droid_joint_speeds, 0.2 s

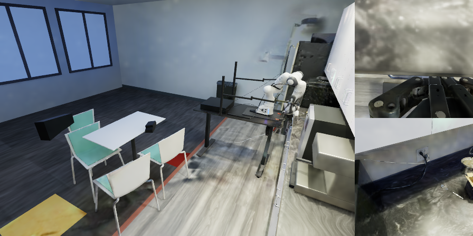R joints -43 39 27 -151 -165 156 -38, 310 19 -79, 32 7 -94, -1 -100 -8, 0. Camera 162 -2722 1048, -46 78 -41, 86 51 0

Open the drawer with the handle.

[-0.06, 0.20, -0.01, 0.13, 0.11, 0.02, -0.21, 1.00]
